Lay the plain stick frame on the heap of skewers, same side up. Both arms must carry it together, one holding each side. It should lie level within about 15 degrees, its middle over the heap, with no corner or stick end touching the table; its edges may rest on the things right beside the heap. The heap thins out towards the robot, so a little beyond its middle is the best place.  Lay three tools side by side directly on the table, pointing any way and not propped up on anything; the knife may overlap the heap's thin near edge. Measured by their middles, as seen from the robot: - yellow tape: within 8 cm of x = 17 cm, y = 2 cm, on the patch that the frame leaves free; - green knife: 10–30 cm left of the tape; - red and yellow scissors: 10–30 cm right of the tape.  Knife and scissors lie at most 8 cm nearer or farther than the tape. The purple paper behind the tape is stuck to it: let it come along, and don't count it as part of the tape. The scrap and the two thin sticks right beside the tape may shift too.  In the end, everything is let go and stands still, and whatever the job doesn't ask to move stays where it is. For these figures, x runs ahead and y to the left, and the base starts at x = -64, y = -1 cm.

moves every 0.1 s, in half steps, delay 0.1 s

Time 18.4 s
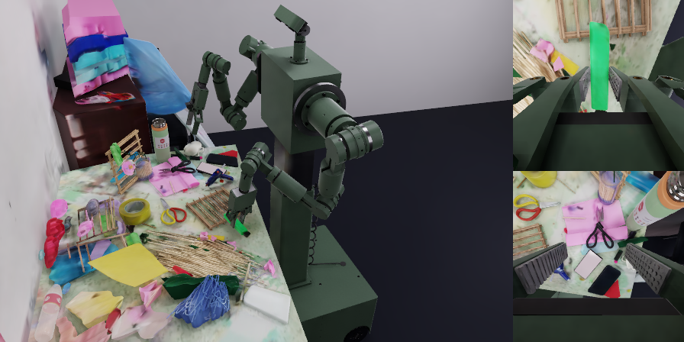C535 R427769722472595488463501593087e470756747 L484808608486595529586498550030e561761576 E500552

L555504489503528503490e543504505
L547502490503522503490e537502505
L540502491503520503490e533500504
L533502493503516503490e525500503
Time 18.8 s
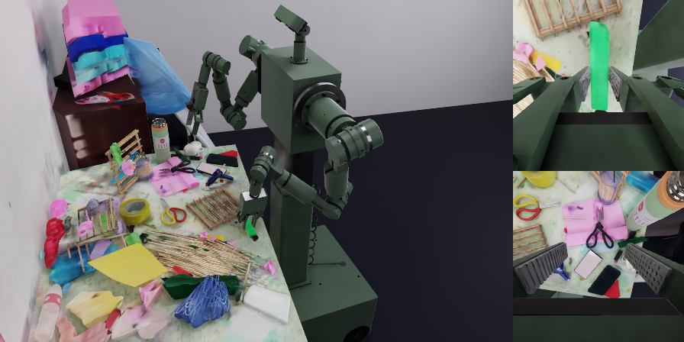C535 R427769722472595488463501593087e470756747 L495809606490594533595499532030e570762577 E500552

L524500494502510501490e518500503
L514500497e509500503
L504500500e506500502
hold
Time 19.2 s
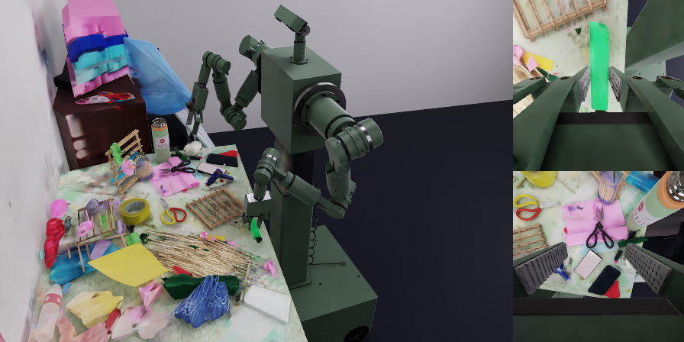C535 R427769722472595488463501593087e470756747 L499809605491593535597500525030e573762577 E500552

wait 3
L500508500499502502490
L500516500
L501518498
L501518498
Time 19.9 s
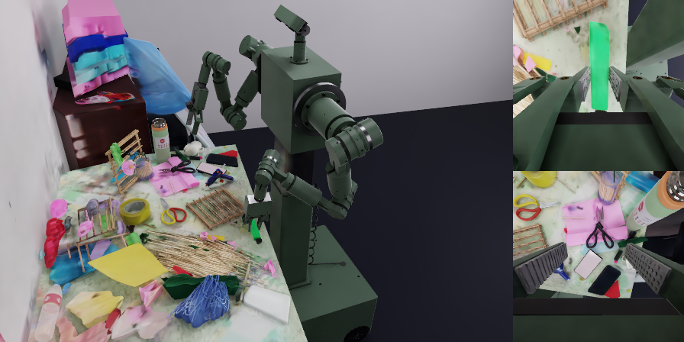C535 R427769722472595488463501593087e470756747 L499811605491593535597501525030e575762577 E500552

L501518498
L501520498
L500520500
L502520501
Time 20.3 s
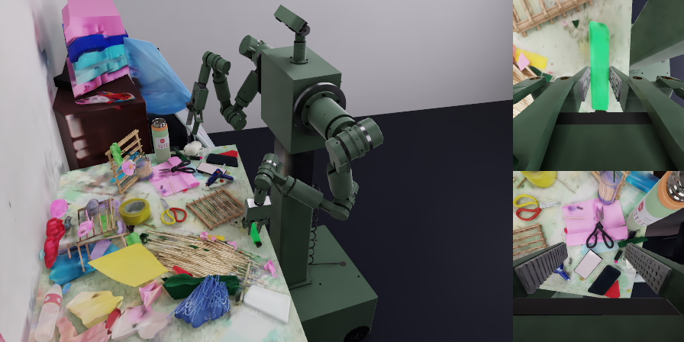C535 R427769722472595488463501593087e470756747 L499815605491593535597501525030e576763576 E500552

L502518501
L501516498
L501510498
L502506501
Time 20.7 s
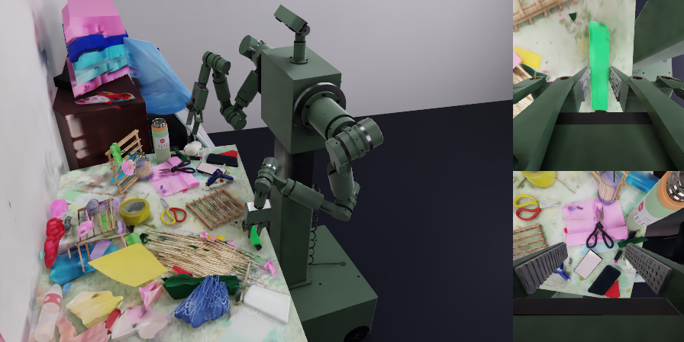C535 R427769722472595488463501593087e470756747 L499819604491593535597501525030e578763575 E500552

L500504500500500500516
L500502500500500500516
L500500500500500500516
L500500500500500500507
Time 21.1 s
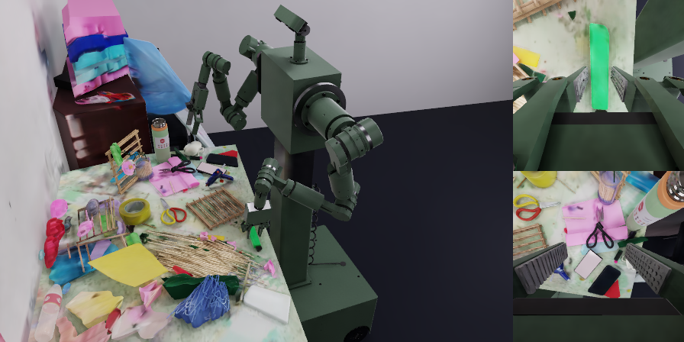C535 R427769722472595488463501593087e470756747 L499819605491593535597501525041e578763575 E500552

hold
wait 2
L500480500
L499460502
L480450520502500501514
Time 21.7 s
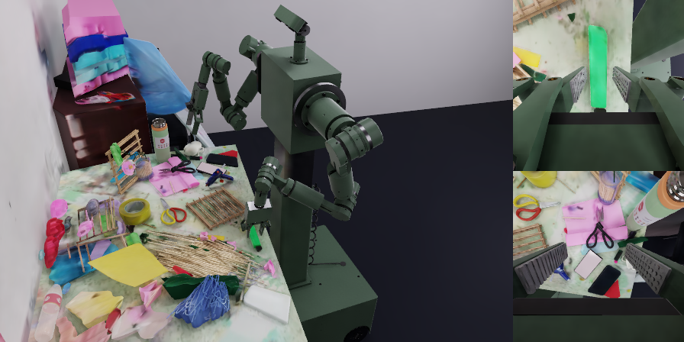C535 R427769722472595488463501593087e470756747 L499817605491593535597500524044e576762576 E500552

L462448539502500501514
L451446550499500502527
L447448555499500502520
L469470531500500500513
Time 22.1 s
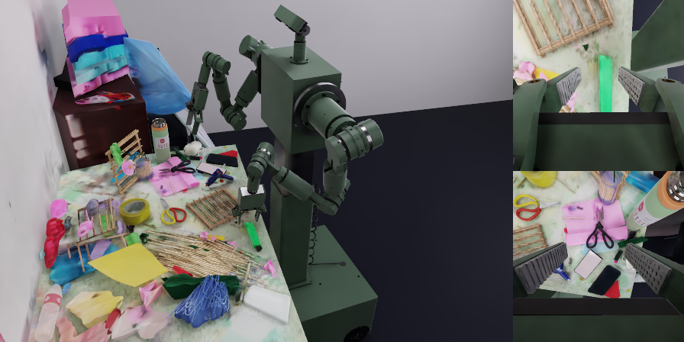C535 R427769722472595488463501593087e470756747 L492806613491593535597500524067e566761581 E500552

L491492507
hold
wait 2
L496500505500498500500e498500499
L486500514501492498500e489498500
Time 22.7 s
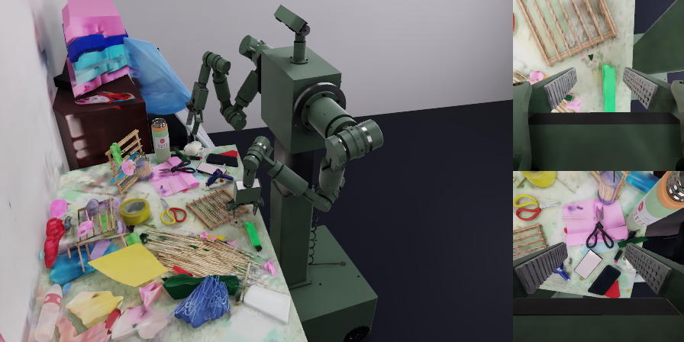C535 R427769722472595488463501593087e470756747 L489803616491593535597500524074e561759584 E500552

L473502526499488497500e477496500
L462504539495484496500e466492500
L455504545495480496500e459490502
L453504546495476496500e457488501
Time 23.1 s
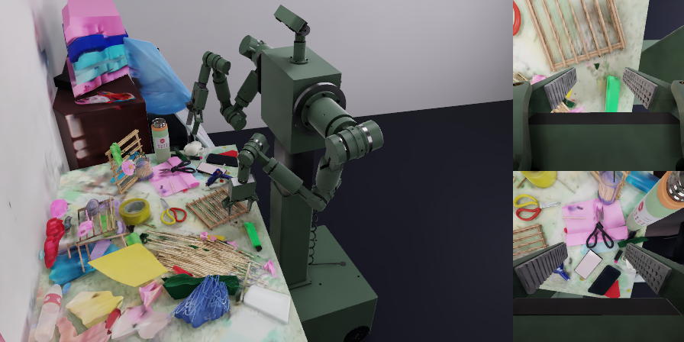C535 R427769722472595488463501593087e470756747 L483804623490594532594498535074e556758584 E500552

L453508546493474497500e454486502
L456508543492476499500e457484501
L461508535494478498500e460484500
L467508526494480500500e465486502
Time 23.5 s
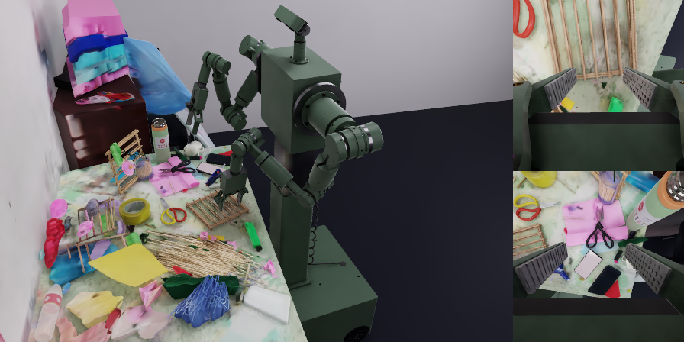C535 R427769722472595488463501593087e470756747 L473806632486596525585498553074e547755584 E500552

L475506521496486500500e474488501
L487502512498492499500e485494501
L494500504e496496500
hold
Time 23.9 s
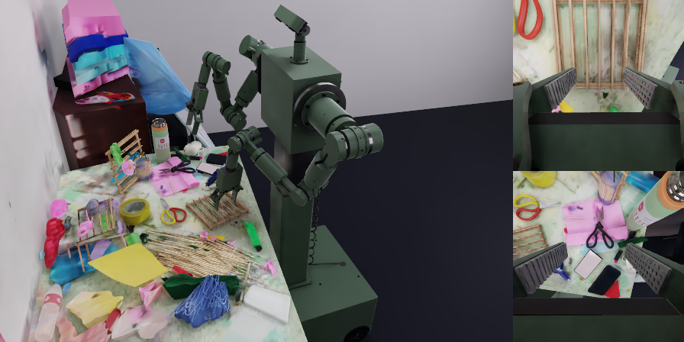C535 R427769722472595488463501593087e470756747 L468807636485597521580500560074e542753584 E500552

hold
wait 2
R500502496498502499500e501500498
R501508485496508494500e503502491
R502518471493518491500e507504481
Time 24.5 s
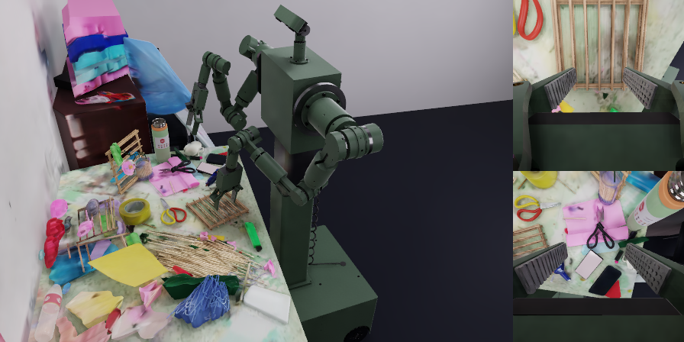C535 R427769721473596488465502594087e470756746 L468807636485597521580500561074e542753584 E500552

R502526456488526487500e514506475
R506534443486530480500e516506470
R509540435485536477500e518506464
R513546426486542475500e525506460
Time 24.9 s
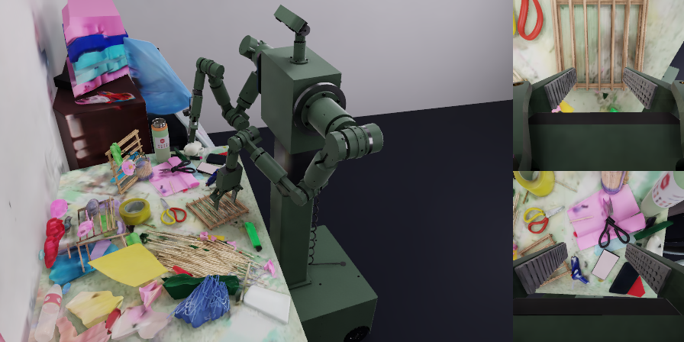C535 R427776710482597483487514598087e473757740 L468807636485597521580500561074e542753584 E500552

R520552418487544472500e527506455
R523554415488546468500e528504453
R530556413491548467500e530502454
R535556413493546467500e534500455
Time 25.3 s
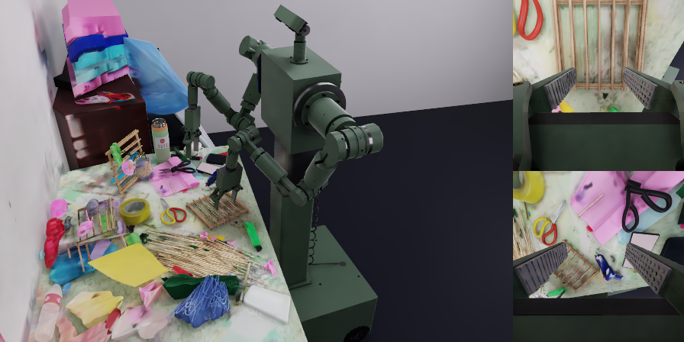C535 R431787692497597478526523594087e479758731 L468807636485597521580500560074e542753584 E500552

R541556413495544468500e534500455
R545552419498542470500e532498459
R547548424500540470500e532496461
R547542430502534473500e528494464
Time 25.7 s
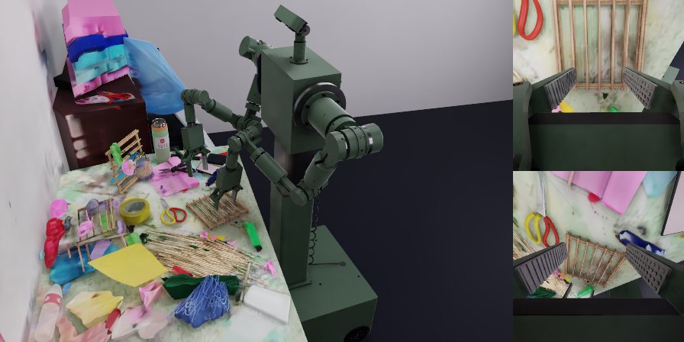C535 R439798676510596474558516580087e485758723 L468807636485597521580500560074e542753584 E500552

R544536439502528477500e524494469
R537528452503524482500e522494476
R530520466503518486500e515496482
R518512481503508492500e508498490
